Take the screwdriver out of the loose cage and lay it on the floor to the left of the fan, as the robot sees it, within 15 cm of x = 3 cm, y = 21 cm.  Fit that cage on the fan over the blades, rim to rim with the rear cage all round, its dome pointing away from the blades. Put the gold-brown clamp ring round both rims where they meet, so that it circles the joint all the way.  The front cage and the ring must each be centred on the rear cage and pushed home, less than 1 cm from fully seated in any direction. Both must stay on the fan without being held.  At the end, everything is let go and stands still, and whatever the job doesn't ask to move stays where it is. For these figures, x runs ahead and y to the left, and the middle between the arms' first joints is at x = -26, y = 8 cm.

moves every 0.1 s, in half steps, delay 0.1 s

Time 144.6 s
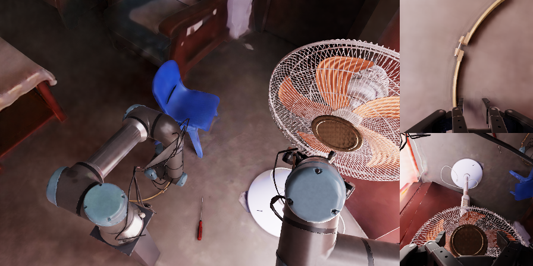C558 R570652325538578550421500561088 L450916442500600500405500532034

hold
hold
hold
hold
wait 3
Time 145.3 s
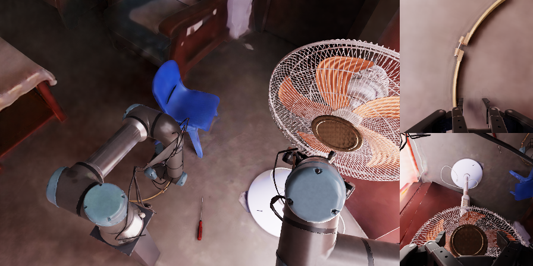C558 R570652325538578550421500561088 L450915442500600500405500532034

hold
L502502499
L504500498
L505500498
L507500497
L509500496
L507500497
L507500497
L508500499
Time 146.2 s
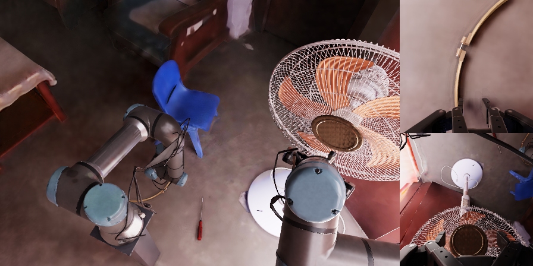C558 R570652325538578550421500561088 L451915442500600499405500532034

L510500498
L510500498
L510500498
L509498496
